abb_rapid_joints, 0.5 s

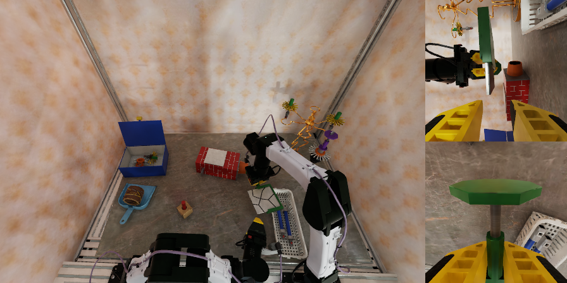R joints 25 114 100 -78 -1 9, 337 -141 128, -3 0 -100, 29 -96 -1, 14. L joints -85 124 55 62 -74 87, 169 -120 122, 97 -25 -3, -1 7 -100, 28. Camera -86 24 823, 69 3 -72, 4 -100 -1
T_ROB_R: MoveAbsJ [25.4,114.0,100.4,-77.6,-0.8,8.8], vmax, fine, tool0;
T_ROB_R: g_MoveTo 13.9;
T_ROB_L: MoveAbsJ [-85.1,124.0,54.8,62.3,-74.0,87.1], vmax, fine, tool0;
T_ROB_L: g_MoveTo 27.7;

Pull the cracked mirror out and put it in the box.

T_ROB_R: g_MoveTo 0.0;
T_ROB_L: MoveAbsJ [-85.1,123.8,56.5,65.2,-75.3,88.8], vmax, fine, tool0;
T_ROB_L: g_MoveTo 28.1;
